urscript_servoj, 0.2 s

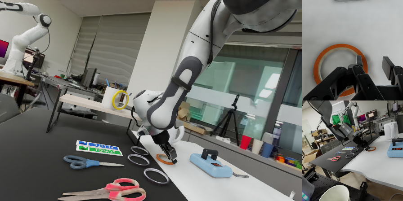R joints 23 46 -17 -106 -43 129 -43, 580 -81 33, -6 -72 -70, -100 7 1, 39. Camera 50 397 264, 88 -47 0, -44 -84 30
servoj([0.3932, 0.8107, -0.2974, -1.8527, -0.7436, 2.2601, -0.7506])
rq_move(143)

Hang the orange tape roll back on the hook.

servoj([0.3809, 0.8532, -0.2958, -1.8212, -0.7467, 2.2934, -0.7445])
